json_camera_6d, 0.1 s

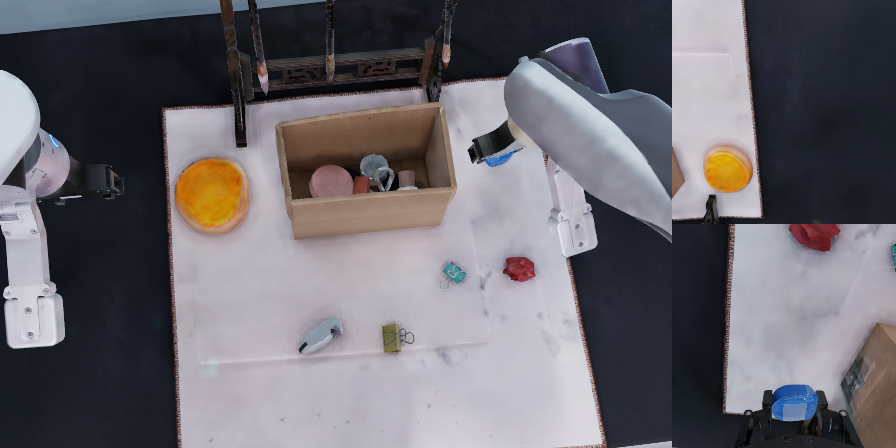R 199 -92 1019, -8 13 99, -95 30 -11, 41. L -263 -33 867, -1 13 99, -100 9 -3, 44. Camera 999, 0 -35 -94
{"right": {"position": [0.199, -0.092, 1.019], "rotation": [0.311, 0.946, -0.096, -0.947, 0.300, -0.112], "gripper": 0.041}, "left": {"position": [-0.263, -0.033, 0.867], "rotation": [0.096, 0.987, -0.126, -0.995, 0.094, -0.026], "gripper": 0.044}}

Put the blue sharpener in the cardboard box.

{"right": {"position": [0.187, -0.111, 0.964], "rotation": [0.272, 0.955, -0.117, -0.960, 0.261, -0.102], "gripper": 0.000}, "left": {"position": [-0.263, -0.033, 0.867], "rotation": [0.096, 0.987, -0.127, -0.995, 0.094, -0.026], "gripper": 0.044}}
